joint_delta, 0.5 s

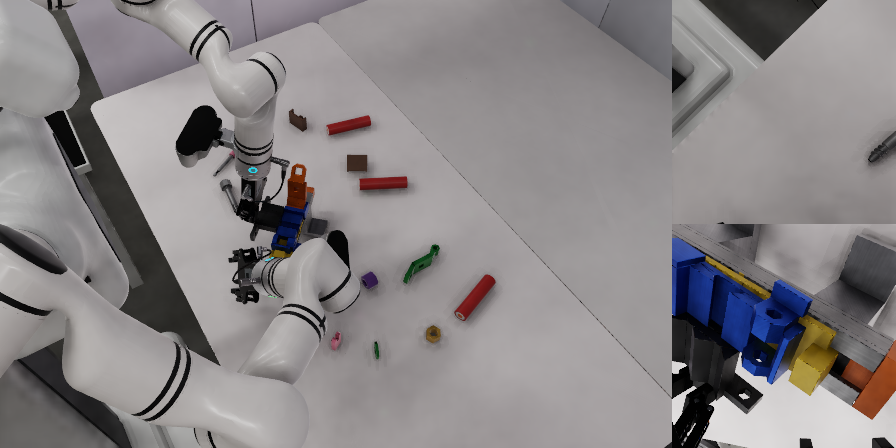R joints 30 103 -122 -73 -95 -68 -141, 223 -18 65, -20 64 -74, -36 -75 -55, 46. L joints -84 -103 154 57 91 77 -19, 297 70 89, -9 12 -99, 72 69 2, 14. Camera 115 -540 935, 29 50 -82, 86 -51 0

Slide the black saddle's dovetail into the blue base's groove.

R500500500500500500500499 L510516502540508490481487
